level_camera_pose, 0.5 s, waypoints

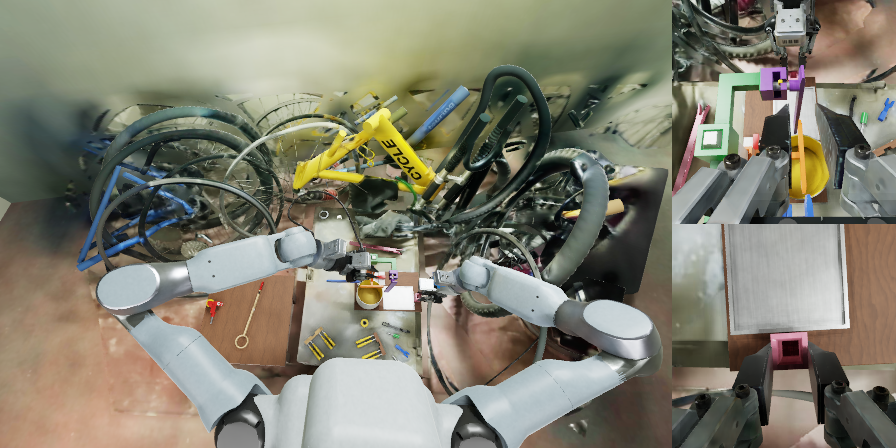R 294 1151 285, -37 93 0, 3 1 100, 22. L 111 908 293, 74 68 -2, -4 2 -100, 17. Camera 1187, -1 89 46, 100 1 0
R574788321463593500503501600022 L528727323574568498496502400017

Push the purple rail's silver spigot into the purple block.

R573785321463593500503501600000
